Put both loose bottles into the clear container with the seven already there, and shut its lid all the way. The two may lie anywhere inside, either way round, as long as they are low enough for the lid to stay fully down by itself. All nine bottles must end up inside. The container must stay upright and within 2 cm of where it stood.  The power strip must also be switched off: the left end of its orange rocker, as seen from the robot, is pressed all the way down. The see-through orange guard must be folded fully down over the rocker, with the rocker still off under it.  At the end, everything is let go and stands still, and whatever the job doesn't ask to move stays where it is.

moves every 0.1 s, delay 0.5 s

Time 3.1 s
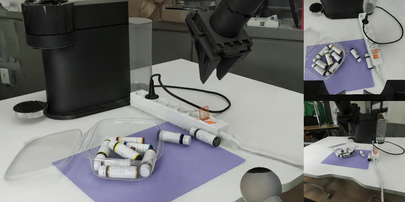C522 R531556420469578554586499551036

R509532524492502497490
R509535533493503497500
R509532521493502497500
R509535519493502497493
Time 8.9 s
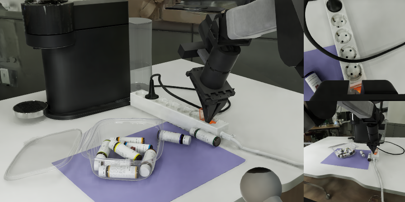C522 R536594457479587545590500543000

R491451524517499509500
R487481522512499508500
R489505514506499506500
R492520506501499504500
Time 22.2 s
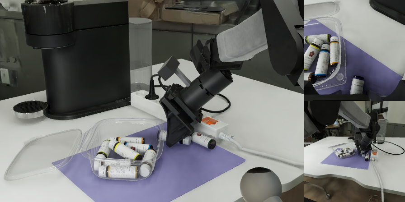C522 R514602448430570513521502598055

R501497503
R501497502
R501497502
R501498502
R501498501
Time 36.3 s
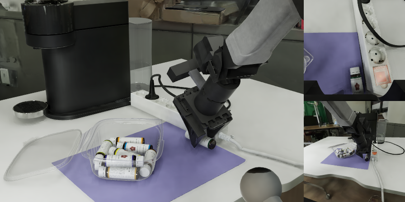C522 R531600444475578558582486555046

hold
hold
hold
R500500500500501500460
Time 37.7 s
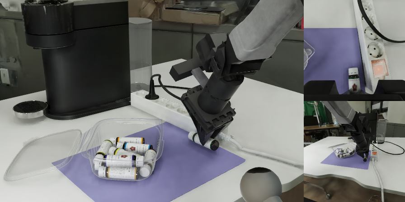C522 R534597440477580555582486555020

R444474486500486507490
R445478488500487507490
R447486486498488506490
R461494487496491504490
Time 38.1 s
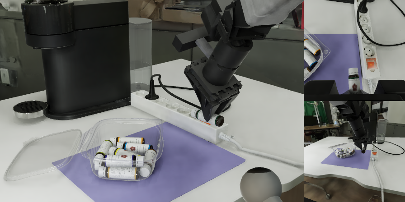C522 R533582436474581553580487559020

R461499485495490504490
R458499485495490504490
R451496485495489505490
R460495486497491505490
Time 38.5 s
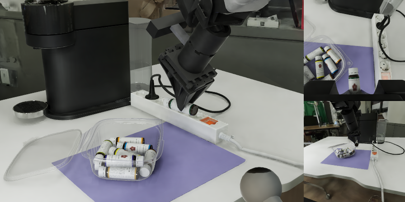C522 R518574434463579550572490569020

R462503486497491505490
R464512488496491504490
R471525493496493503490
R477531492496495503490
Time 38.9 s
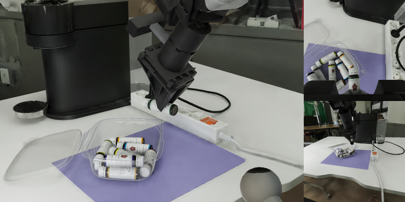C522 R507574432458580544566493575020

R484530492497496502490
R490525492497497502490
R493523490496497501490
R495524488495497500490
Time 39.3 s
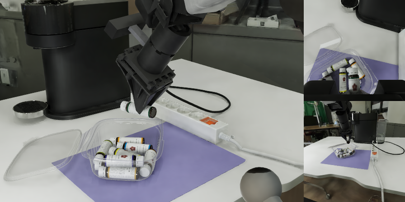C522 R497576430453579539560496580020

R497525487495497500490
R497522487495498500490
R498519487495498500490
R498519487495498500490
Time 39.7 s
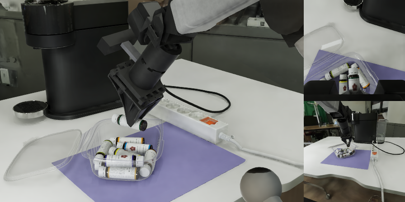C522 R493584432450578539558496581020

R499519487495498500490
R499520487495498500490
R499517486495498500490
R499515485495498500490
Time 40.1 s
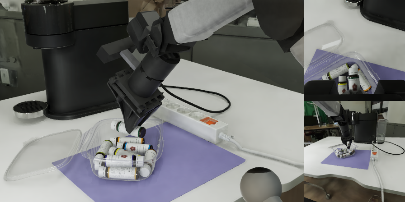C522 R492588433450578539558497581020

R499513485495497500490
R500512486495498500490
R499511486495498500490
R499511485496498499490
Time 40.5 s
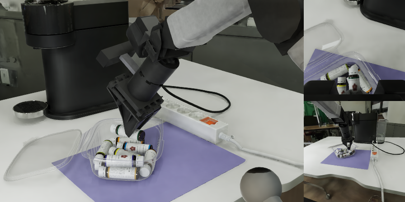C522 R492590433450577539558497581020

R500509488496498499490
R499505492
R497500496
R498500496
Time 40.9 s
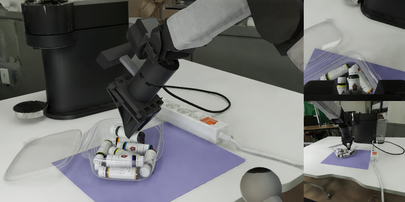C522 R492591433450578538558497582020

R498500497
hold
hold
hold
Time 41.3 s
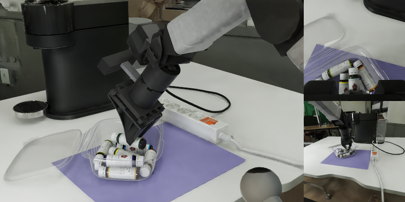C522 R492594431450579535557500582020

hold
hold
hold
hold
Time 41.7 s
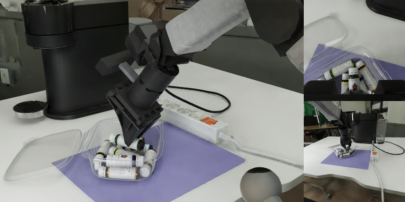C522 R491594430450579534556500583020

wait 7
R501499501500500500518
R501499501501500500518
R503479499502500500516
R505460497504499499500
R505443495506498499500
R500426499511497500500
R490428494517495499496
R483441487520493497500
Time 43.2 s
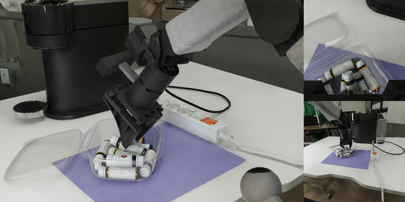C522 R492594429450580534556500583038

R476463476521491494491
R475481471520491491495
R483489478516494491500
R485489480517496491496
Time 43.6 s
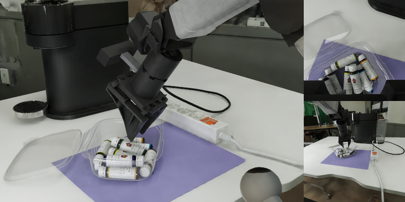C522 R494585426453582532555499584035

R483483481520496493493
R487479486518497494500
R483478481519495494494
R479478480520495494492
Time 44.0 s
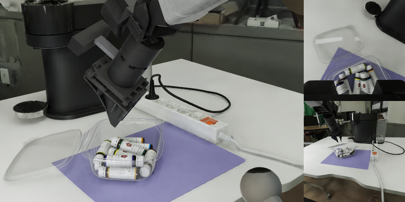C522 R485577417452578541544481588023

R484479483518496494500
R482483482519495493500
R480486482521494493500
R488488489517497494500
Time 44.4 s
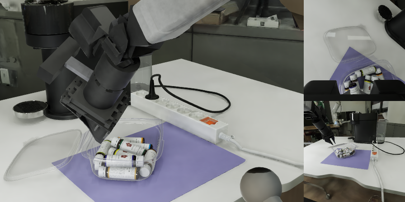C522 R478580408456576548534465587014

R488497490517496492492
R486506493519495490492
R485519497521494487500
R487533496521492483500
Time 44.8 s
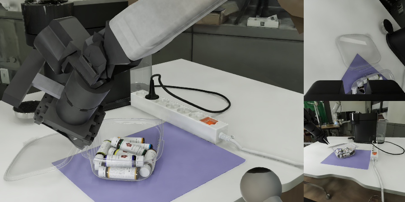C522 R470579400456570556524449583009

R489539498521492482500
R491537502522492482500
R494533508520493483500
R497529509517494485500
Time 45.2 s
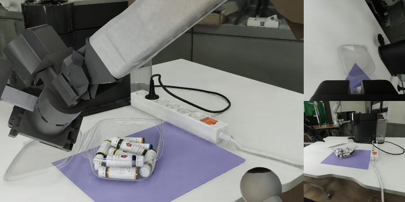C522 R462577396453559565517434573000

R497522510514495488500
R497515510511497491500
R497509511508498494500
R496504512506499497500
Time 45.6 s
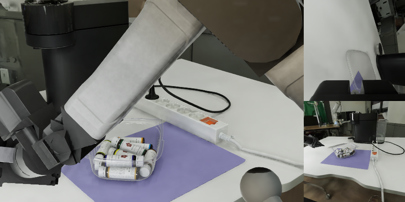C522 R455588395452550572502418558000

R494500512505500500500
R493498512504500501500
R494499513504500501500
R495500513504500501500
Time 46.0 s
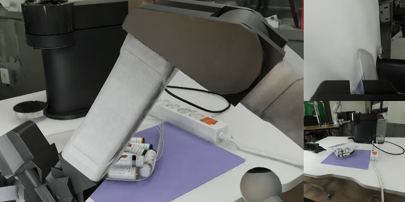C522 R455598397454547575488413547000

R496502514503500501500
R496500512
R496498511
R494495509502501502500
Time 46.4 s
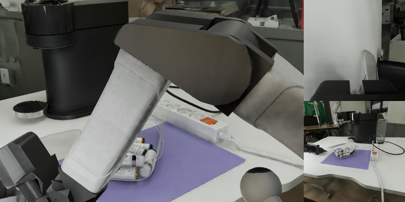C522 R454600397453546576485412544000

R494495508502501503500
R495495508502501503500
R496496508
R497497507
